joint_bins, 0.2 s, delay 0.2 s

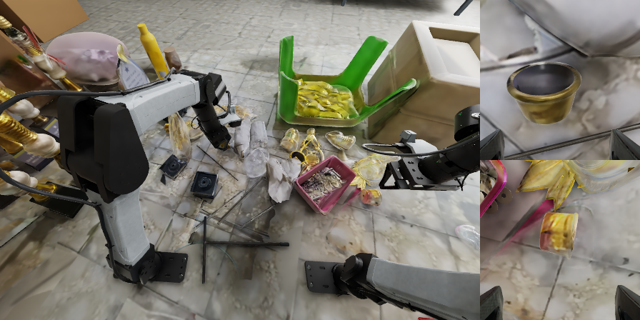R joints -31 87 74 -76 0 -31, 224 -404 136, 0 0 -100, 1 -100 0, 74. L joints -19 123 103 -66 7 34, 401 111 67, 2 -13 -99, -80 -60 6, 68. Camera 53 4 541, 50 5 -87, 5 -100 -2

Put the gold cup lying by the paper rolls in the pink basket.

128 128 128 128 128 128 191 128 132 123 136 128 128 176
